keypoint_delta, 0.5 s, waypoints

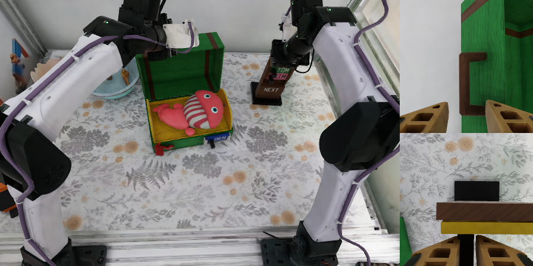R 270 501 526, 1 90 44, 100 0 -2, 12. L -54 431 529, 33 58 74, 15 74 -65, 31. Camera 702, 5 88 48, 100 -6 0

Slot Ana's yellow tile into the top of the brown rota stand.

R499503500516502498492501499 L500500500501503497499497503
